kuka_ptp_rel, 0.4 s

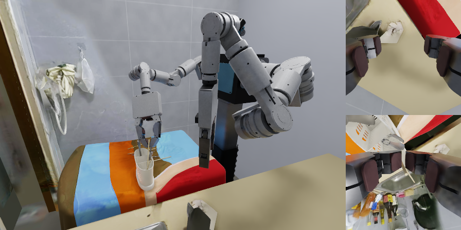R joints -25 111 80 -38 29 85 151, 609 180 184, 9 56 -82, -81 52 27, 17. L joints -151 -66 117 -106 -76 142 -23, 441 441 259, -7 -4 -100, -66 -75 7, 102. Camera 759 927 631, -32 -88 -34, -94 34 0

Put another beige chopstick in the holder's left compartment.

R: PTP_REL {A1 -0.03, A2 -0.19, A3 -0.13, A4 -0.65, A5 0.19, A6 0.55, A7 0.24}
R: GRIP(28.3)
L: GRIP(101.3)
